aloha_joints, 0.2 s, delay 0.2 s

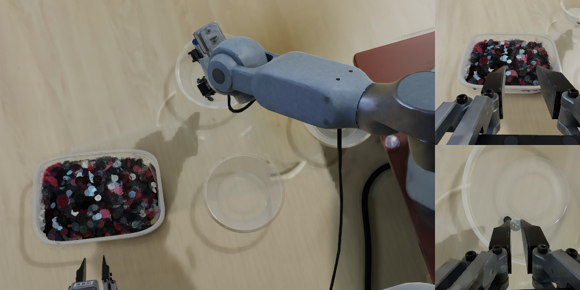R joints -5 78 -64 48 105 -37 31, 596 -58 76, 27 6 -96, 24 -97 0, 11. L joints 118 -69 -34 -123 -17 11 0, 291 243 231, 81 -13 -57, -15 -99 1, 31. Camera 110 79 1428, 26 -8 -96, -29 -96 0
[2.062, -1.204, -0.591, -2.144, -0.292, 0.190, -0.007, 0.31, -0.090, 1.354, -1.124, 0.846, 1.826, -0.639, 0.533, 0.11]

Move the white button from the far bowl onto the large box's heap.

[2.062, -1.204, -0.591, -2.144, -0.292, 0.190, -0.007, 0.30, -0.053, 1.342, -1.166, 0.884, 1.876, -0.622, 0.541, 0.04]
